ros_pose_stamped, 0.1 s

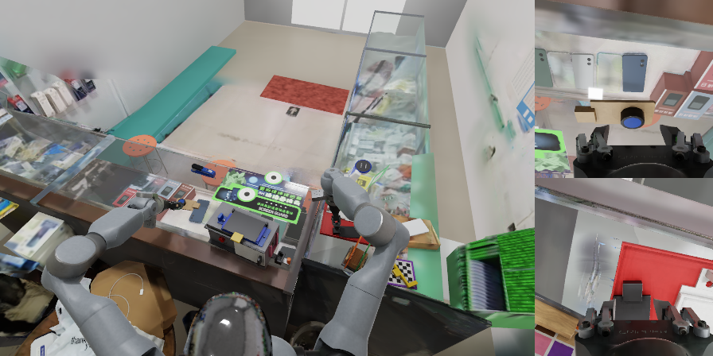R 581 -410 62, -3 -22 -98, 99 -12 0, 49. L 746 329 56, 62 -16 -77, 24 97 -1, 67. Camera -105 -49 1154, 67 -5 -74, -6 -100 1
right_pose: {position: {x: 0.5807, y: -0.4102, z: 0.0619}, orientation: {x: 0.744, y: 0.659, z: -0.082, w: 0.073}}
right_gripper: {position: 0.0490}
left_pose: {position: {x: 0.7461, y: 0.3294, z: 0.0559}, orientation: {x: 0.113, y: 0.933, z: -0.046, w: 0.339}}
left_gripper: {position: 0.0672}

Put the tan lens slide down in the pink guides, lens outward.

right_gripper: {position: 0.0501}
left_pose: {position: {x: 0.7519, y: 0.3289, z: 0.0503}, orientation: {x: 0.118, y: 0.932, z: -0.044, w: 0.339}}
left_gripper: {position: 0.0615}
